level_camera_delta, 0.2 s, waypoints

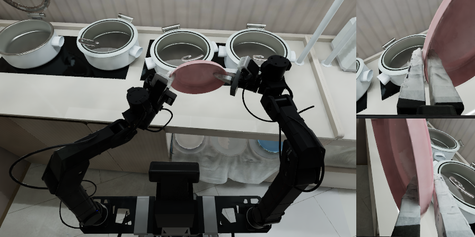R 126 518 496, -89 8 45, 42 -24 87, 16. L -28 505 477, 44 -1 90, 85 31 -42, 6. Camera 864, -1 85 52, 100 1 0

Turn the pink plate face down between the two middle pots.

R506487507519500503484 L508490506519502501494
